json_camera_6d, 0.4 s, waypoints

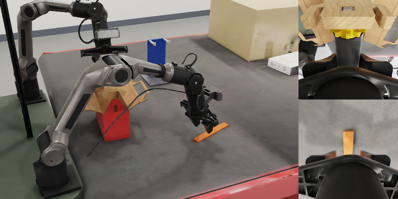R 188 93 1203, 22 76 61, -65 -36 67, 52. L -143 -99 1189, 18 97 -19, 96 -13 26, 38. Camera 692, 0 -88 -47
{"right": {"position": [0.188, 0.093, 1.203], "rotation": [-0.726, 0.547, -0.416, -0.652, -0.356, 0.670], "gripper": 0.052}, "left": {"position": [-0.143, -0.099, 1.189], "rotation": [-0.230, 0.227, 0.946, 0.956, -0.128, 0.263], "gripper": 0.038}}

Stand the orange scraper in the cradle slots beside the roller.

{"right": {"position": [0.188, 0.093, 1.203], "rotation": [-0.727, 0.545, -0.417, -0.651, -0.354, 0.671], "gripper": 0.050}, "left": {"position": [-0.141, -0.079, 1.207], "rotation": [-0.250, 0.105, 0.962, 0.953, -0.147, 0.264], "gripper": 0.025}}
